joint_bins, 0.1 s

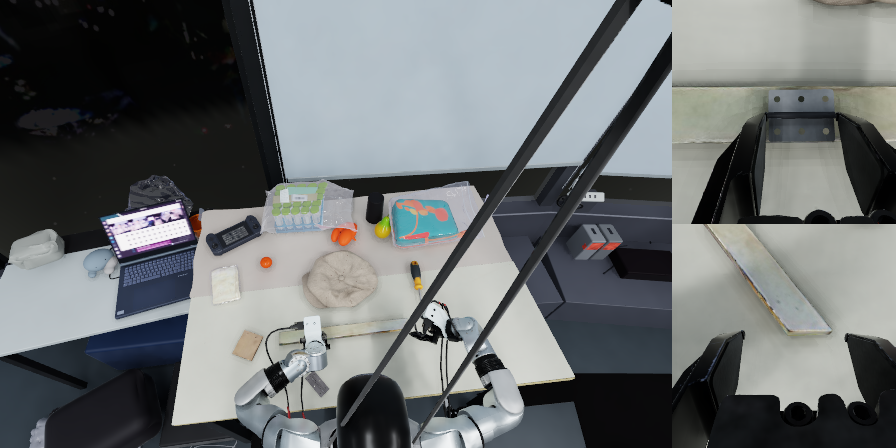R joints -37 -71 32 10 44 17 59, 323 -176 81, 34 66 -67, 88 -47 -1, 59. L joints -38 53 -44 -25 -102 25 75, 310 134 39, 65 7 -75, 12 -99 1, 37. Camera -58 54 1034, 63 1 -77, 0 -100 -2

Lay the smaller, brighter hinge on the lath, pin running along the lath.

128 128 128 128 128 128 128 189 129 126 127 130 131 127 126 83
